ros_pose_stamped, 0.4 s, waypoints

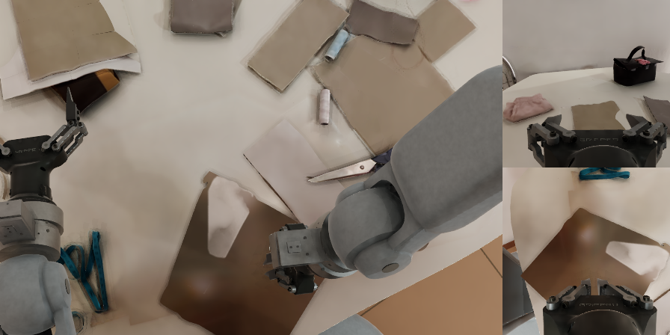R 227 -31 46, 7 37 -93, 98 -17 0, 11. L 547 211 145, 95 -16 -26, -16 -99 2, 102. Camera 144 20 1114, 21 -7 -97, -30 -95 0
right_pose: {position: {x: 0.2272, y: -0.0309, z: 0.0458}, orientation: {x: -0.752, y: -0.631, z: -0.148, w: 0.123}}
right_gripper: {position: 0.0113}
left_pose: {position: {x: 0.5466, y: 0.2110, z: 0.1450}, orientation: {x: 0.792, y: -0.059, z: 0.605, w: 0.057}}
left_gripper: {position: 0.1018}

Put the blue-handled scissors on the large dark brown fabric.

right_pose: {position: {x: 0.2520, y: -0.0833, z: 0.0650}, orientation: {x: -0.754, y: -0.628, z: -0.148, w: 0.118}}
right_gripper: {position: 0.0285}
